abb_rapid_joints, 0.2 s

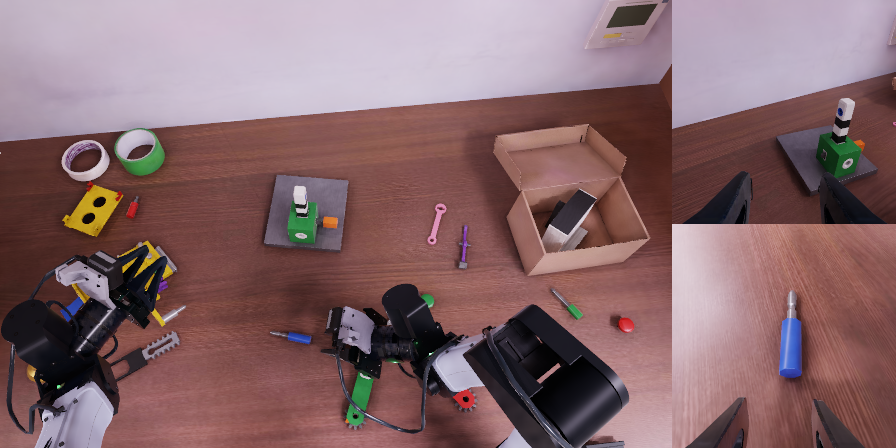R joints 29 99 21 39 -37 -27, 236 6 35, 23 83 -50, 96 -26 0, 32. L joints 27 76 26 38 62 6, 341 262 216, 82 -57 -8, -57 -82 7, 33. Camera -1 1 919, 47 -3 -88, -9 -100 -2
T_ROB_R: MoveAbsJ [29.3,99.3,20.9,38.8,-37.3,-26.9], vmax, fine, tool0;
T_ROB_R: g_MoveTo 32.2;
T_ROB_L: MoveAbsJ [27.1,75.6,26.1,38.5,62.5,6.2], vmax, fine, tool0;
T_ROB_L: g_MoveTo 33.0;

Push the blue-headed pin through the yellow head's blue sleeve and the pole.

T_ROB_R: MoveAbsJ [32.6,104.8,23.0,44.3,-33.5,-22.8], vmax, fine, tool0;
T_ROB_R: g_MoveTo 32.4;
T_ROB_L: g_MoveTo 33.8;
